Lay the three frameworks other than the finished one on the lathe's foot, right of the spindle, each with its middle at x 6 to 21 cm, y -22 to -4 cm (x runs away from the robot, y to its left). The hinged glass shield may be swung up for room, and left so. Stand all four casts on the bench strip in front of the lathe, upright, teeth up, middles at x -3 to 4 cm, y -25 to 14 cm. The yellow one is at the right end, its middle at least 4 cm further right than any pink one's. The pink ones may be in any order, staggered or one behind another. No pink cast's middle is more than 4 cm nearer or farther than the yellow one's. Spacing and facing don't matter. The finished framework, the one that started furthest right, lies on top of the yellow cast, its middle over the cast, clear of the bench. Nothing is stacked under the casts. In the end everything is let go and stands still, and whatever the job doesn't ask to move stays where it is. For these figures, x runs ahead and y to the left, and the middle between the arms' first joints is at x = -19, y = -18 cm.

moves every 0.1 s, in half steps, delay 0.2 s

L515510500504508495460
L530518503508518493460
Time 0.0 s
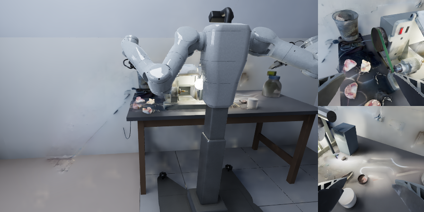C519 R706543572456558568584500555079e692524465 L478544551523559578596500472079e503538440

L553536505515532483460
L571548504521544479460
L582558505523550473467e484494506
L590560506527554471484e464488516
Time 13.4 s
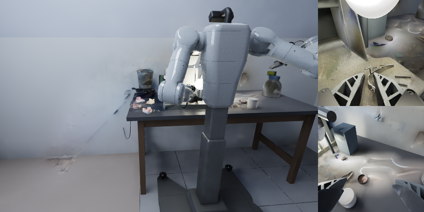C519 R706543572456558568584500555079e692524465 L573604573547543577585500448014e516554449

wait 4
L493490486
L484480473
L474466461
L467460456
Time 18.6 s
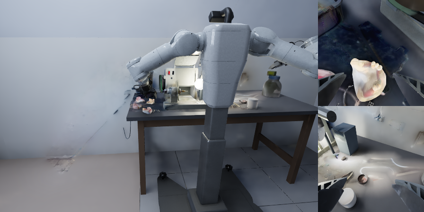C519 R706543572456558568584500555079e692524465 L485612599528587541583500444078e473535495

L497514501500500500460
L500506500500500500460
L499500502500500500460
L499500502500500500460
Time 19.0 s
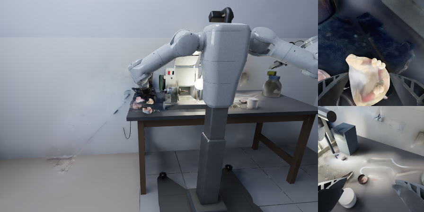C519 R706543572456558568584500555079e692524465 L486616599528587541583500444065e475537497

L500500500500500500460
L500500500500500500460
L500476500
L500452500
L497438503
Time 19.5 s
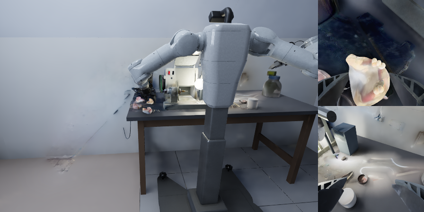C519 R706543572456558568584500555079e692524465 L486615599528587540583499444065e474536497

L497442501
L500466500
L499488502
hold
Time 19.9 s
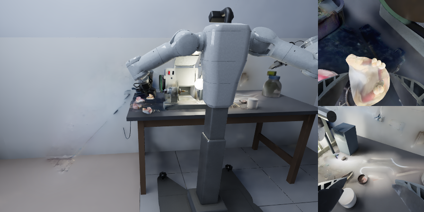C519 R706543572456558568584500555079e692524465 L485605600528587541583500444065e472532495

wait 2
L505498480503500499490
L511498461505500498490
L515502445506502496490
L518502438507504494490
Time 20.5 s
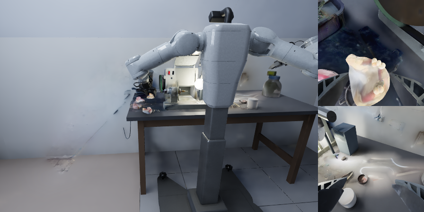C519 R706543572456558568584500555079e692524465 L486604598529586543583500444065e471530492

L515504439504502495490
L515504445504502495490
L515502445506502496490
L514502441506502496490
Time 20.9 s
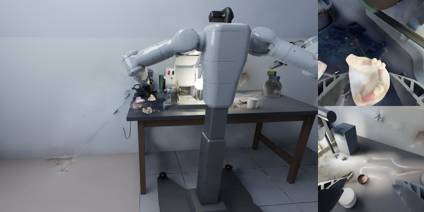C519 R706543572456558568584500555079e692524465 L490604586533582547582500443065e469524479

L522502424507504494490e522500420
L526502411510504492490e540512400
L532500389512502488490
L534498375514502489490
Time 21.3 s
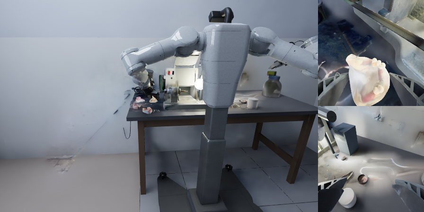C519 R706543572456558568584500555079e692524465 L495604571538577551580500440065e474521464

L539500368514502489490
L544500368512502488490
L574502393505504494490
L601502419500504500490e583486431
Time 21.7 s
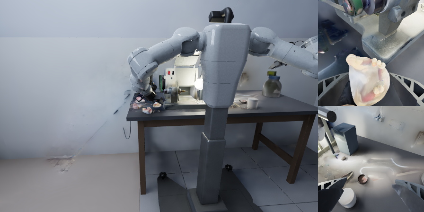C519 R706543572456558568584500555079e692524465 L503604546546567559579500438065e487520442

L630496468493506506490e566510458
L636496501487504509490
L637486524490506508490
L629490520488506508490
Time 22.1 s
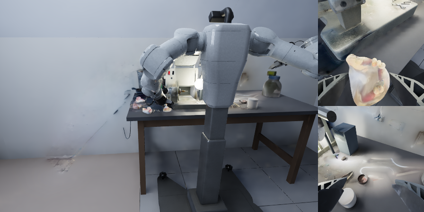C519 R706543572456558568584500555079e692524465 L525606537543573553577501436065e498520433

L610490520490506507490e494560532
L597490519493506506490e499566535
L579492519494504504490
L572492516495504502490
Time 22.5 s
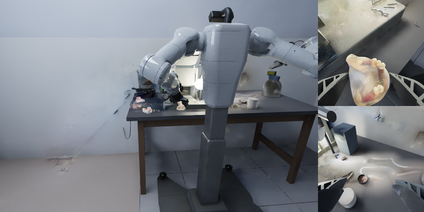C519 R706543572456558568584500555079e692524465 L546606540538581545576501434065e497529438

L558494514496504505490
L556494513497504503490
L550494512497502503490
L546496510497502503490
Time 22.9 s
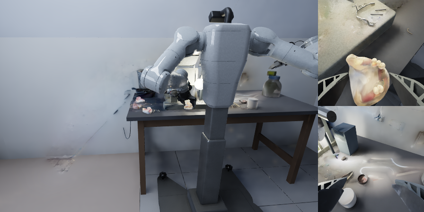C519 R706543572456558568584500555079e692524465 L558605542536584540574500433065e499540445

L538498509
L532504508499502502490
L524514505e583534483
L523520502495500502490e575530486
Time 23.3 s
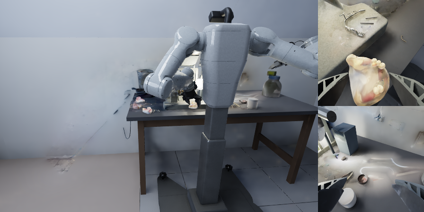C519 R706543572456558568584500555079e692524465 L565605543534586538573501432065e504548449

L516538499
L506550501
L501544498
L499532497
